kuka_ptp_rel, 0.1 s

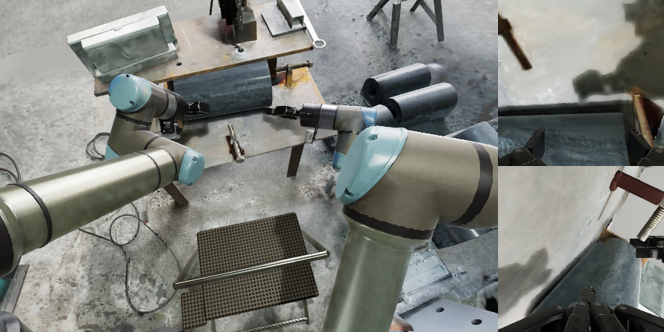R joints 80 -33 88 -165 -12 -12, 748 -34 57, 23 95 -19, -48 29 83, 0. L joints 70 -63 109 -168 -86 -24, 699 205 91, 51 -12 -85, -4 99 -16, 87. Camera 206 -56 730, 44 9 -89, 9 -99 -5

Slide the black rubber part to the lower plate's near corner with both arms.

L: PTP_REL {A1 -0.02, A2 0.03, A3 -0.11, A4 0.04, A5 -0.03, A6 0.00}
L: GRIP(87.6)
